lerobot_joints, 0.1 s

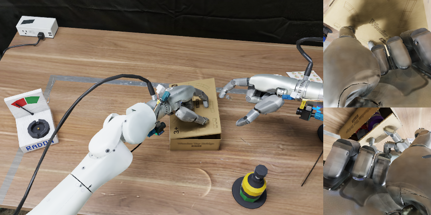R joints -25 -48 -35 -81 5 28 41, 539 -87 178, -28 58 -76, -90 -43 0, 80, tips -53 -122 233, -50 -216 234, -13 -144 130, 6 -146 130, 25 -150 123. L joints 41 25 33 -101 29 16 -23, 581 -20 100, 3 -63 -78, 100 5 0, 40, tips -38 139 237, -38 187 236, -12 143 138, 9 144 134, 28 149 125. Camera 25 52 849, 60 6 -80, 9 -100 0
{"right_j1.pos": -25.1, "right_j2.pos": -48.0, "right_j3.pos": -34.6, "right_j4.pos": -81.1, "right_j5.pos": 4.8, "right_j6.pos": 27.5, "right_j7.pos": 41.0, "right_grip.pos": 85, "right_thumb_x.pos": -53.1, "right_thumb_y.pos": -121.7, "right_thumb_z.pos": 233.3, "right_index_x.pos": -50.3, "right_index_y.pos": -216.3, "right_index_z.pos": 233.5, "right_middle_x.pos": -13.3, "right_middle_y.pos": -144.1, "right_middle_z.pos": 130.4, "right_ring_x.pos": 6.0, "right_ring_y.pos": -145.6, "right_ring_z.pos": 130.0, "right_little_x.pos": 24.7, "right_little_y.pos": -150.3, "right_little_z.pos": 122.7, "left_j1.pos": 40.7, "left_j2.pos": 25.4, "left_j3.pos": 32.7, "left_j4.pos": -101.4, "left_j5.pos": 29.2, "left_j6.pos": 16.2, "left_j7.pos": -23.5, "left_grip.pos": 42, "left_thumb_x.pos": -38.4, "left_thumb_y.pos": 139.1, "left_thumb_z.pos": 236.5, "left_index_x.pos": -38.5, "left_index_y.pos": 187.1, "left_index_z.pos": 236.3, "left_middle_x.pos": -12.2, "left_middle_y.pos": 143.3, "left_middle_z.pos": 138.2, "left_ring_x.pos": 8.7, "left_ring_y.pos": 144.2, "left_ring_z.pos": 133.9, "left_little_x.pos": 28.5, "left_little_y.pos": 149.2, "left_little_z.pos": 125.1}

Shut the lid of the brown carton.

{"right_j1.pos": -25.1, "right_j2.pos": -48.0, "right_j3.pos": -34.6, "right_j4.pos": -81.1, "right_j5.pos": 4.8, "right_j6.pos": 27.5, "right_j7.pos": 41.0, "right_grip.pos": 88, "right_thumb_x.pos": -53.0, "right_thumb_y.pos": -121.9, "right_thumb_z.pos": 233.4, "right_index_x.pos": -50.2, "right_index_y.pos": -215.9, "right_index_z.pos": 233.6, "right_middle_x.pos": -13.3, "right_middle_y.pos": -144.1, "right_middle_z.pos": 130.4, "right_ring_x.pos": 6.0, "right_ring_y.pos": -145.6, "right_ring_z.pos": 130.0, "right_little_x.pos": 24.7, "right_little_y.pos": -150.3, "right_little_z.pos": 122.6, "left_j1.pos": 38.5, "left_j2.pos": 24.8, "left_j3.pos": 35.6, "left_j4.pos": -97.9, "left_j5.pos": 31.1, "left_j6.pos": 14.8, "left_j7.pos": -23.5, "left_grip.pos": 42, "left_thumb_x.pos": -38.4, "left_thumb_y.pos": 139.1, "left_thumb_z.pos": 236.5, "left_index_x.pos": -38.5, "left_index_y.pos": 187.1, "left_index_z.pos": 236.3, "left_middle_x.pos": -12.2, "left_middle_y.pos": 143.3, "left_middle_z.pos": 138.2, "left_ring_x.pos": 8.7, "left_ring_y.pos": 144.1, "left_ring_z.pos": 134.0, "left_little_x.pos": 28.5, "left_little_y.pos": 149.2, "left_little_z.pos": 125.0}
